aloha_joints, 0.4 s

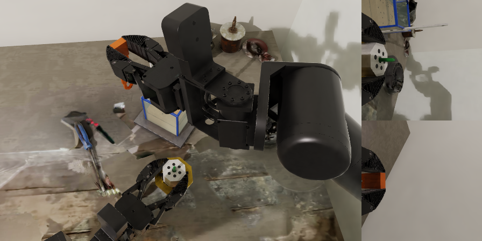R joints -65 -15 52 -113 -78 46 -32, 486 214 409, 57 80 -21, 81 -58 0, 26. L joints 20 54 -30 -123 24 -14 16, 384 111 131, 85 -52 -8, -52 -85 -5, 52. Camera 150 59 777, 50 8 -86, 15 -99 0
[0.357, 0.941, -0.525, -2.149, 0.422, -0.239, 0.277, 0.49, -1.129, -0.268, 0.903, -1.970, -1.356, 0.798, -0.553, 0.25]

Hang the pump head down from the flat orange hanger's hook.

[0.279, 1.099, -0.474, -2.282, 0.178, 0.028, 0.275, 0.11, -1.129, -0.268, 0.903, -1.970, -1.356, 0.798, -0.553, 0.00]
